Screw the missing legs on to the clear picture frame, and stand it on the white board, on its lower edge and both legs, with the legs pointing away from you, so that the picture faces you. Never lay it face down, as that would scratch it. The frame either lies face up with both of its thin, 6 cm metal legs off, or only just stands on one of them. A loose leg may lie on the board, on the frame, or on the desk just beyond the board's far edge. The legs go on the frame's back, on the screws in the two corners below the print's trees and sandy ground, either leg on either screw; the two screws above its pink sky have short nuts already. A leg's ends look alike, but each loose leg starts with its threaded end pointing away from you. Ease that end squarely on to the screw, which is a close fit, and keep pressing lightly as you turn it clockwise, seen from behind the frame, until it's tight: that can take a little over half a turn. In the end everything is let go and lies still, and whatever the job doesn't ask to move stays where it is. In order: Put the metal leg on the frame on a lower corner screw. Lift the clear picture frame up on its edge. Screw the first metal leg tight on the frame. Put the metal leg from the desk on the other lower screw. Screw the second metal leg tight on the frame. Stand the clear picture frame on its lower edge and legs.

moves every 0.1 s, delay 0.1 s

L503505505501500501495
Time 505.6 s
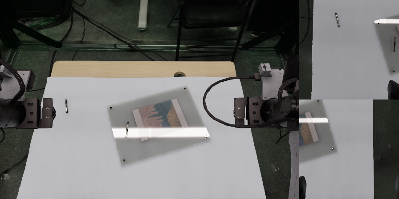C559 R565637325501589545600498501098 L426637322499589545600501500098

L506510511501501501495
L511518518503501503484
L516522523504500504487
L513519516502499503494
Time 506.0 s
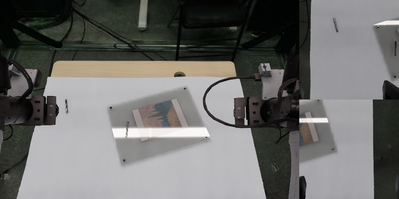C559 R565637325501589545600498501098 L430643329499588548600503497081

L514518514503498503483
L516520517505498503483
L521525518505499503492
L513516510504498503500
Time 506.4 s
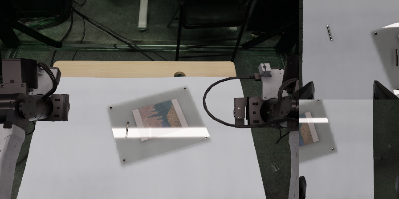C559 R565637325501589545600498501098 L436652336498586552600506495064

L514516507504497503483
L519518510506497503483
L525523510507498502492
L515514505505497501500
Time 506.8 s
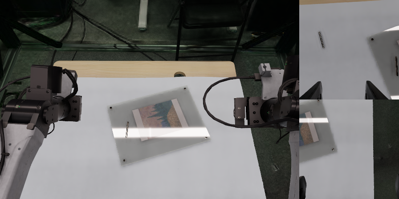C559 R565637325501589545600498501098 L444660340496583556599508494048

L515514502506497501490
L520515504508498501490
L527522502508499501495
L527523498508498500500
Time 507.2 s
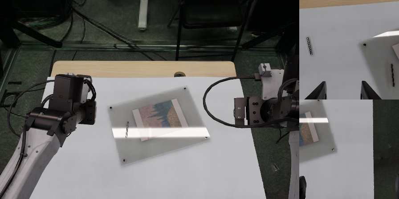C559 R565637325501589545600498501098 L452668342497579561599510493038

L526523496509497499500
L524521494509497499500
L523520490510497498500
L523519488510497497500
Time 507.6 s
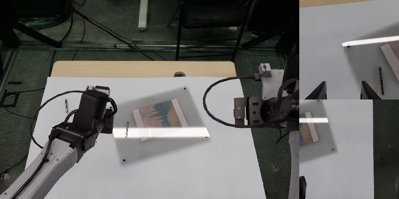C559 R565637325501589545600498501098 L462678342499573568599509492038

L521517487509497497500
L518515485509497497500
L514512485509496496500
L510510485508496496500
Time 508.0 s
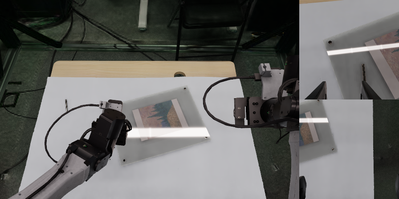C559 R565637325501589545600498501098 L471687336502567574599507491038

L507506489507496496500
L505502492506497497500
L504500493506497497500
L504499494505498497500
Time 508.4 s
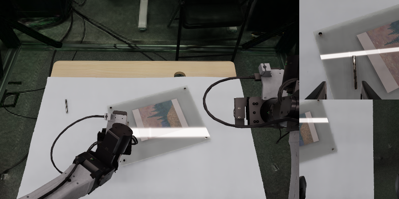C559 R565637325501589545600498501098 L474690333503564577600505492038

L503499495505498498500
L502498495505498498500
L503498495504498498500
L502499495504498498500
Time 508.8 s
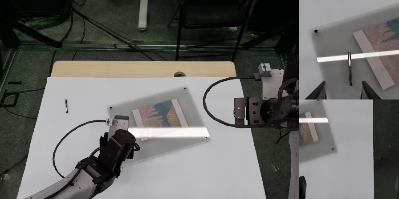C559 R565637325501589545600498501098 L475691331504562578600504492038

L502497497504498497500
L500497498503498498500
L500495499503498499500
L500494500503498499500
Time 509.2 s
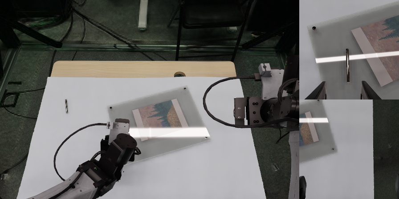C559 R565637325501589545600498501098 L476692330504561579600503492038

L500494501503499499500
L499495501503499499500
L499495501
L499496500
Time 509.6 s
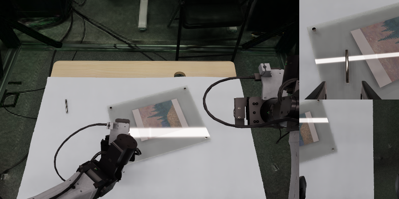C559 R565637325501589545600498501098 L476692330504560580600502493038

L499495500
L499495500
L499495501
L500494501
L500494501
L500494501
L500494501
L500494501
L500495501
L500495500
L500497500
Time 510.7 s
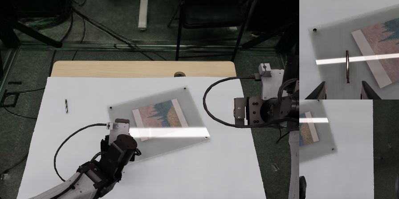C559 R565637325501589545600498501098 L476691331504559581600502493038

hold
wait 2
L501504503500500500494
L502509507500500500494
L502520512499499501493
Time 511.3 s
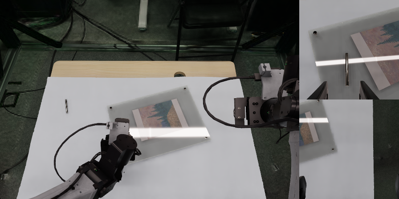C559 R565637325501589545600498501098 L478691332505556582600500493031

L501529513497499502500
L500528510496500503500
L498524509497500502500
L499520508497501502500
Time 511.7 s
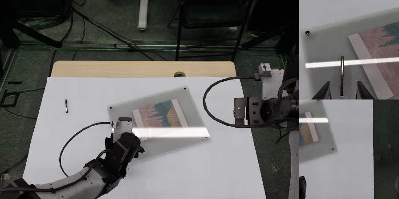C559 R565637325501589545600498501098 L479697336504556582600500495028

L499521506497502502500
L500519505496502502500
L499515503496502502500
L499515502497502502500
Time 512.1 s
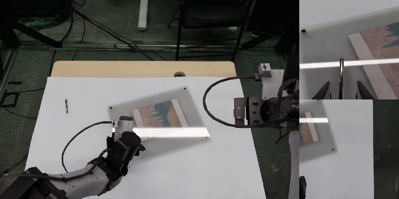C559 R565637325501589545600498501098 L479700337504557582600500495028

L500514502498502502500
L499514500497502502500
L497516499496502503500
L498516499497502502500
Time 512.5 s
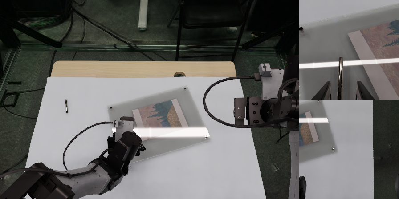C559 R565637325501589545600498501098 L479701338504557582600500495028

L498515499497502502500
L497514499496502502500
L498510499497502502500
L498509500497502502500
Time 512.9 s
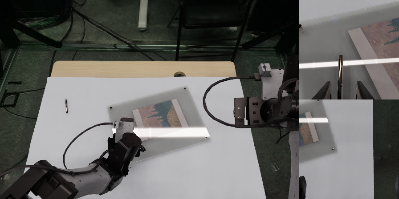C559 R565637325501589545600498501098 L479703338504557582600501495028

L498509500497502502500
L498509499497501502500
L498510499497501502500
L498509500497501502500
L498509500497501502500
L498509500497501502500
L498509500497501502500
L498509500497501502500
L498509500497501502500
L498509500497501502500
L498506500
L500503500
hold
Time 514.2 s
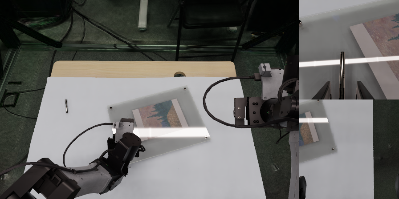C559 R565637325501589545600498501098 L478705338503558581600502495028

hold
L501501500499501500491
L501501500499501500491
L501501500499501500484
L501501500499501500486
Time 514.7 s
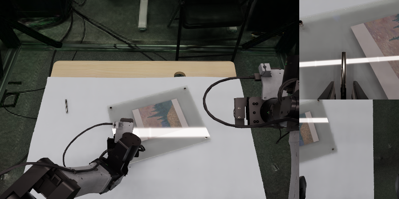C559 R565637325501589545600498501098 L478705338503558581600502495013

L502501500499501499490
L503501500499502499495
L503501499
L503501499
L503501499
L503501499
L503501499
L503501500
L503501500
L503501499
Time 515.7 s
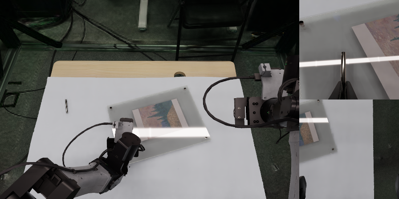C559 R565637325501589545600498501098 L478705338503558581600503495005

L503501499
L503501499
L503501499
L503501499
L502501499
L502501499
L502501499
L502501499
L502501499
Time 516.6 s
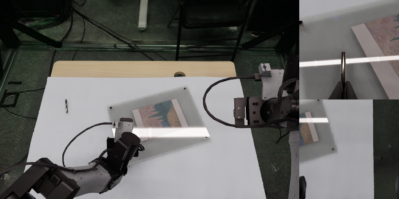C559 R565637325501589545600498501098 L478705338503559581600502495005

R495504500502497497500 L503494500502501498497
R489508500504494494500 L503487501503501497497
R480512499507489490500 L504476502506500495497
R476512497510486485500 L502464504510499494497
R475514496511484483500 L495454506512498493497
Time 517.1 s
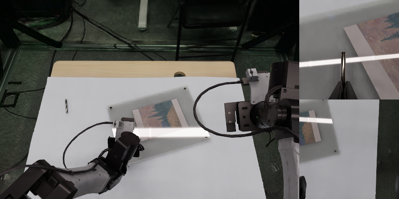C559 R558642326501586550599492512098 L480701338510557582599497490005

R477516496511485481500 L489451506513498494497
R481517497510486481500 L475458503509502497497
R484515498509488482500 L463467501506505501497
R490510498508491485500 L466477499504507503497
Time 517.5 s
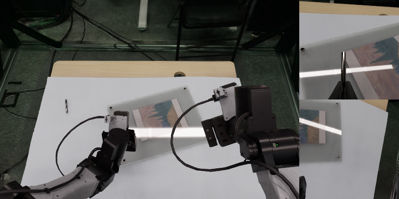C559 R548649325503580561592475529098 L475688339515549586599491488005

R488510499509490485500 L469479497503510504497
R485511500510489484500 L468482495502513505497
R489509499508491486500 L474483497503511504497
R489510499508491485500 L477481497503513504497
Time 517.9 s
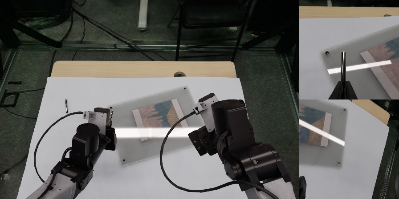C559 R540655324503573568583460539098 L462683338523551583597492478005

R485510500511489484500 L473483495502514505497
R489507499508492487500 L478480499504511504497
R490508499508492486500 L480469503508513504497
R486508501511490485500 L475466504507514504497
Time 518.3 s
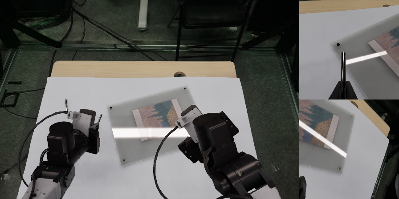C559 R535659324503568574573449544098 L455684335530556577595491469005

R489508499509491487500 L477467505508511504497
R490509498508491485500 L478465505510514505497
R487508499510490485500 L473466503508516505497
R489507498509491487500 L475469505508513506497
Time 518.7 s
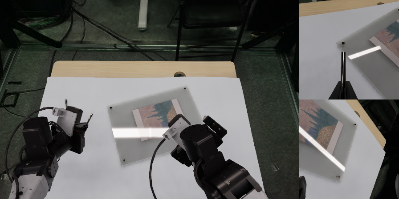C559 R527665323499560580558435549098 L443678334539556573591490459005

R489510497509490485500 L476470506510514507497
R485511497512489484500 L473472503508515507497
R481515495512486482500 L471475504508513507497
R482518493512486480500 L476475507510512508497
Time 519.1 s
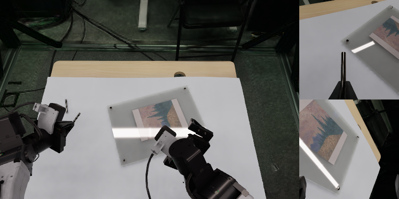C559 R519670322492550586542423549098 L435673333547556568585490449005

R482517493512485479500 L487481507510509508497
R482519492512485478500 L492486507508506507497
R482521492511485477500 L495490505506503506497
R482521491511485477500 L494491505504501505497
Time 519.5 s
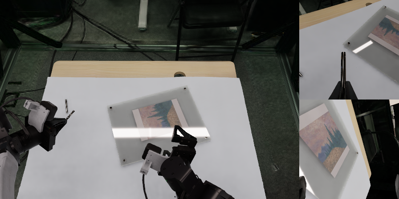C559 R512676319484541590523413544098 L434670333551554567582495443005

R485522492510487479500 L493492505503499504497
R487523492509488480500 L493492505503499504497
R494517495506493485500 L493493505502498504497
R497516496505495488500 L493493506502498504497
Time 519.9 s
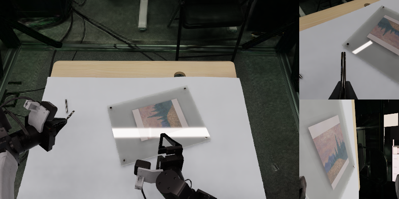C559 R506684316476535590501407537098 L434670333552553567581495442005

R498513498505496492500 L493493506502498504497
R499515497504497492500 L493493506502498504497
R500512497502498493500 L493493506502498504497
R500509498502499495500 L493493505502498504497
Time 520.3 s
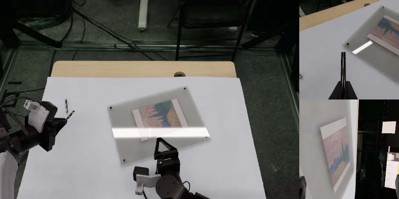C559 R505688316474534590494406534098 L434670333552553567581495442005

R500506499502499497500 L493493506502498504497
R501508498502499497500 L493495504502498504497
R501508498502499497500 L494497504501498504497
R500509498502499497500 L494497504501498504497
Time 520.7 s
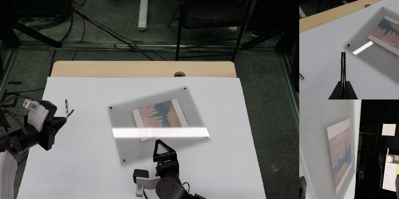C559 R505691315473533591492406532098 L434669333551553568581496442005

R499508498501499497500 L494497504501498504497
R500505499 L494497504501498504497
L494497504501498504497
L494497503501498503497
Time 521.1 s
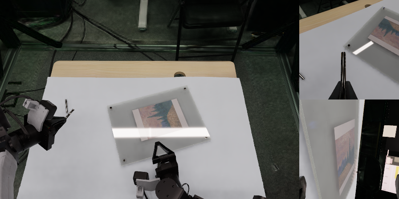C559 R505693315473534590490406532098 L433669334550553568581497442005

L495499502
L497499501
L497499501
L497499501
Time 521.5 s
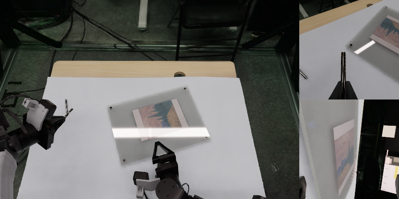C559 R505693315473533590490406532098 L433669334550554568582498442005

L497499501
L497499501
L497499501
L498499501
hold
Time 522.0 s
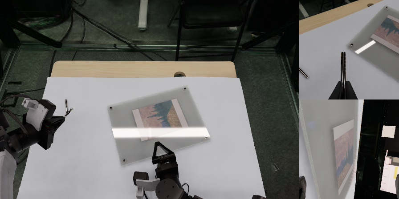C559 R505693315473533591489406531098 L432669334549554569582498443005

hold
hold
R499503502
R499506504
R499509506500501499500
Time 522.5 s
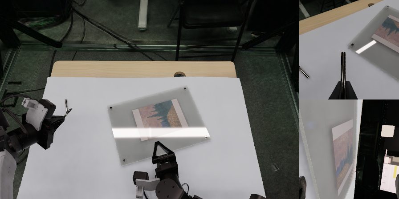C559 R504693315473532591490405530098 L432669334549554569582499443005

R500510506
R501507505
R501505506
R500503507
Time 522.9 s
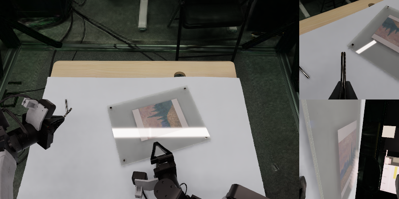C559 R504696316474532591489405530098 L432669334549554569582499443005

R499505507
R498504507
R497503508
R497504508
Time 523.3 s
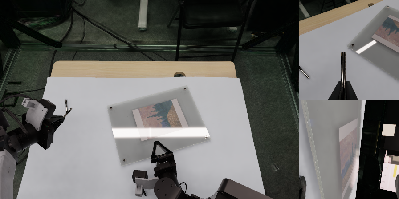C559 R504697318475531592490405530098 L432669334549554569582499443005

R496504507
R496504505
R496504504
R496504503
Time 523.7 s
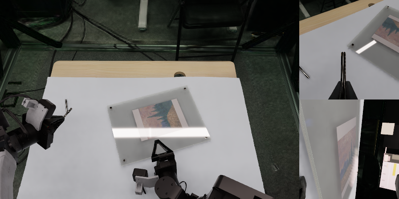C559 R504697318476530592491405529098 L432669334549554569582499443005

R496504503
R496504503
R496504503
R496504503
R496504504
R496503503
R497503501
R497503500
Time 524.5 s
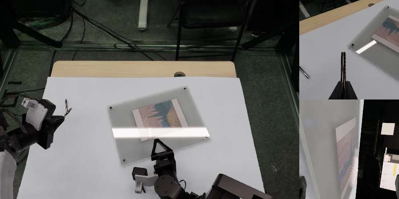C559 R504697319475531592491405529098 L432668334549554569582499443005

R497503500
R497503500
R497503500
R497503500
R498503500
R498503500
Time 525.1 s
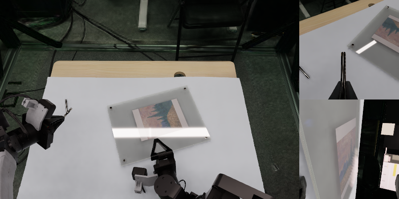C559 R504697319475531592491405529098 L432668334549554569582499443005

R498503500
R498503500
R498503500
R499503499
R499503499
R499503499
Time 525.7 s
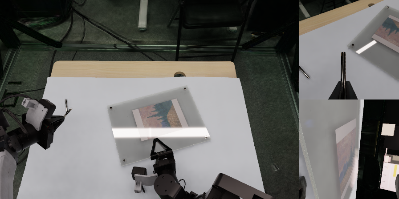C559 R503697320475531592491405530098 L432668334549554569582499443005

R499502500
R498501502
R498501504
R498499506
R499501506
R499501506
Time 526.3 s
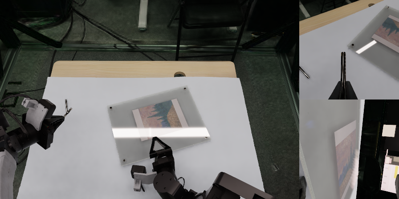C559 R503697321474532591491405530098 L432668334549554569582499443005

R499501506
R500501506
R500501506
R500501506
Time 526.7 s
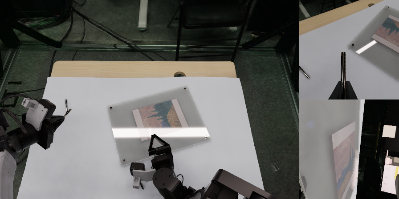C559 R502697323474532591491405531098 L432668334549554569582499443005

R501501504
R501501503
R502501502
R502501502
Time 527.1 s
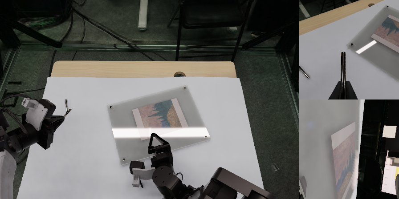C559 R501697324473532591491405531098 L432668334549554569582499443005

R502501501
R502501501
R502501501
R502501501
R502501501
R502501501
R502501501
R502501501
R502501501
R502501501
R502501501
R502501501
R502501501
R502500501500501500486
R502498501500501500486
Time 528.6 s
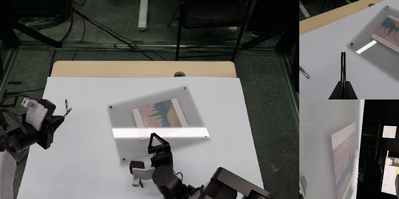C559 R501698324473533590490406532091 L432668334548554569582499443005

R502493502501502500476
R501488503502502501483
R500481504504502503474
R499475506505502504482
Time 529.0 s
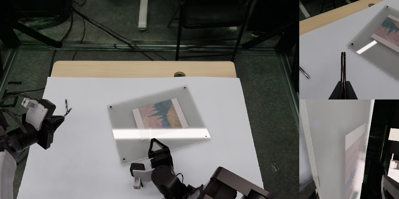C559 R502702323473539588484408536058 L432668334548554569582499443005

R498469507507503506474
R497464509508503507482
R496462510509503508473
R496462511509503508481
